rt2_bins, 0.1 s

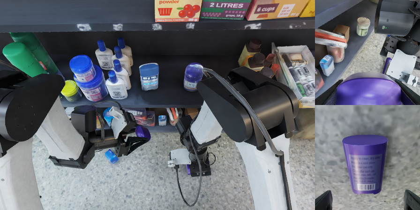R 259 -152 -178, 1 -19 -98, 100 6 0, 75. L 307 55 -20, 31 -87 -37, -90 -40 18, 51. Camera 54 4 554, 53 0 -85, 0 -100 0

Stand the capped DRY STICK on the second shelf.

0 128 128 128 128 128 128 61 128 128 130 127 124 125 230
